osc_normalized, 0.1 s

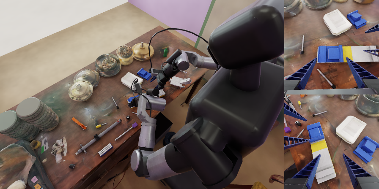R 415 -102 64, 39 52 -76, 78 -63 -3, 77. L 404 45 65, 58 -24 -78, -37 -93 0, 102. Camera 49 386 910, 37 -39 -85, -72 -69 0

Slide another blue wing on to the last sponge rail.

[0.070, -0.055, 0.018, -0.020, 0.020, -0.102, -0.30, 0.000, 0.000, 0.000, 0.000, 0.000, 0.000, -1.00]
